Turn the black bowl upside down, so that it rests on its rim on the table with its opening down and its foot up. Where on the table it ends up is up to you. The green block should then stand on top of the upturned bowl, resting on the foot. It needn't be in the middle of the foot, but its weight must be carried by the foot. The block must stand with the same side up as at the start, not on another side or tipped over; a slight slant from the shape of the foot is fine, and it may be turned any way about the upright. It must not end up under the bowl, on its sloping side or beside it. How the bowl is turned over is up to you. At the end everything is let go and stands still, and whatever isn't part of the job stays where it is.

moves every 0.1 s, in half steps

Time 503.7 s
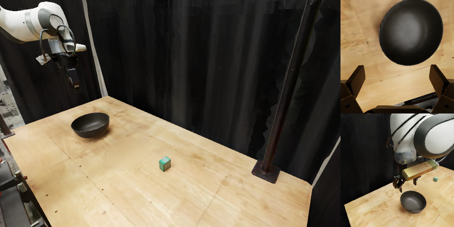C529 R391576435510598484559482421087e376459337

R491552553492504490500
R498560544492504490500
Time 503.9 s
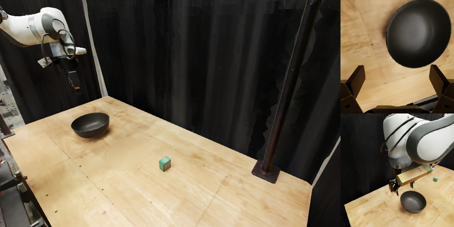C529 R389580438511598483558480421087e376463342

R503562539492504490500
R504558537491504492500
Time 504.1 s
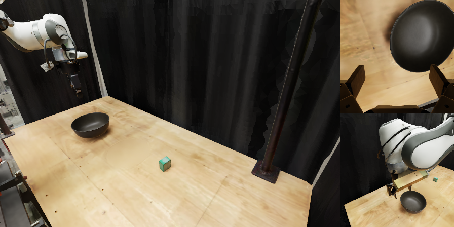C529 R388585440512598481558478421087e376466345

R505548527493504493500
R509538520495504493500
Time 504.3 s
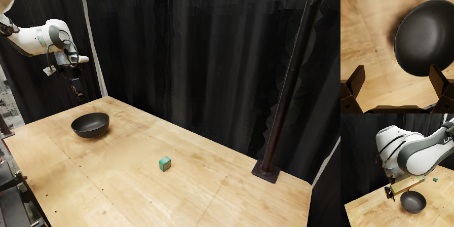C529 R388590442512597480557477421087e376470348

R512528512497502493500
R513522508497502493500
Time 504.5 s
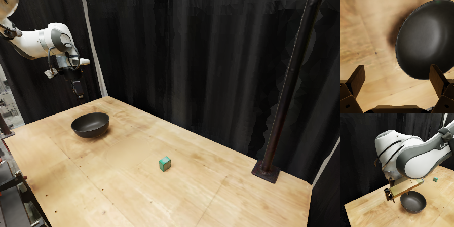C529 R388592442513597479557476421087e377471350

R513516508
R510516510
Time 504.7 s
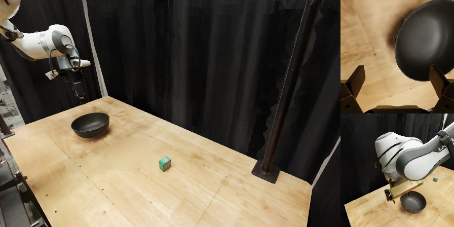C529 R389594441513597478557475422087e377472350

R508516512
R508518512
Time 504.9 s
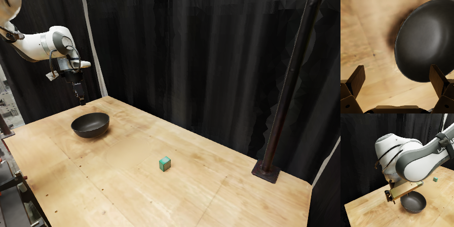C529 R389595441513597478557475422087e377473351

R508516514
R510510514
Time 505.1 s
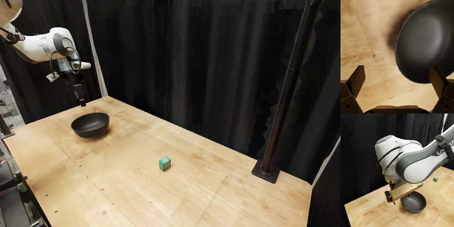C529 R389596441513597478557474422087e377473351

R510504514
R508500514
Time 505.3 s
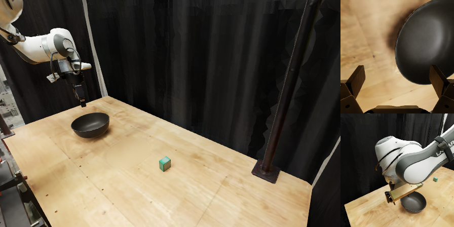C529 R389597441513597478557474422087e377473351

R508498514
R508498514
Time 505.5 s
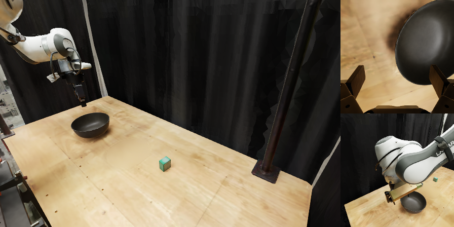C529 R389596442514597478556474421087e377473351

R506500511
R503502509
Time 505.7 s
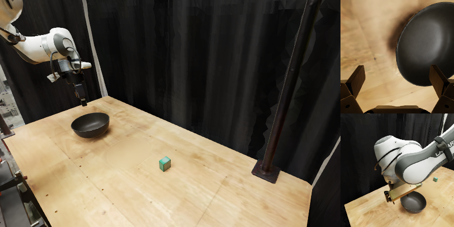C529 R390596442515597479556474421087e376474352

R501502504
hold
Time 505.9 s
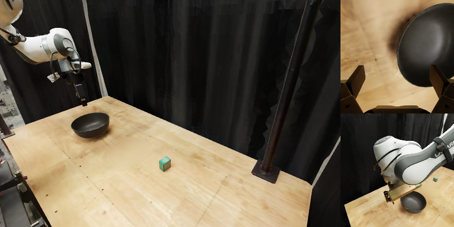C529 R390596443515597479556474421087e376474352

hold
hold
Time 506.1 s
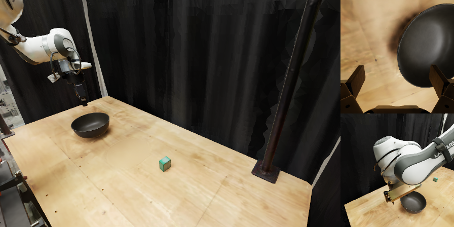C529 R390597443515597479556474421087e376474352

hold
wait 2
R501522494500500500481
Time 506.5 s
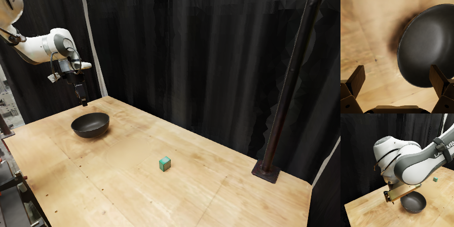C529 R390597443515597479556474421086e376474352

R500542490500500500481
R500542490500500500483
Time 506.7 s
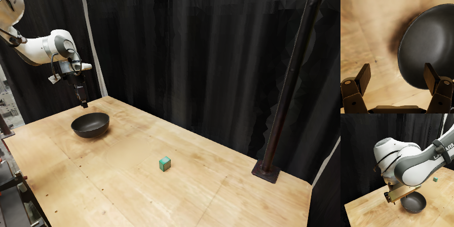C529 R390599443515597479556474421071e376475353

R502550488500500500493
R502546486
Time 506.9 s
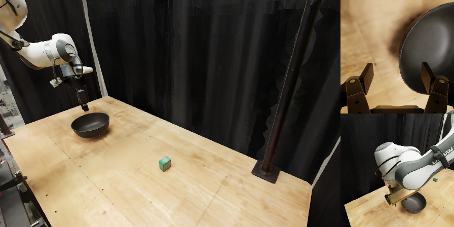C529 R390603442515596478556474421068e377477354

R502542486
R502534486
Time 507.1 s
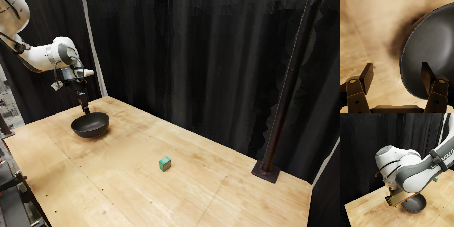C529 R391606442515596478556474421068e377478355

R500528486
R500524488
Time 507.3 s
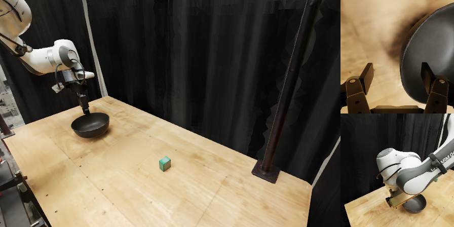C529 R391608442515596478556474421068e377479355

R500520488
R500520488
